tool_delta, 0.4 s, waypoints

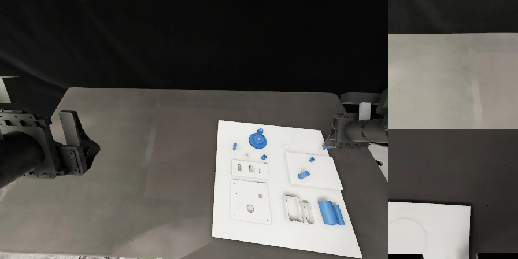R 444 484 237, 5 87 50, 100 -2 -7, 10. L -233 297 135, 4 62 78, 100 -1 -4, 74. Camera 533, 0 85 52, 100 0 0

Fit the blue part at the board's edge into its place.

R465343449491492499490 L500500500500500500500
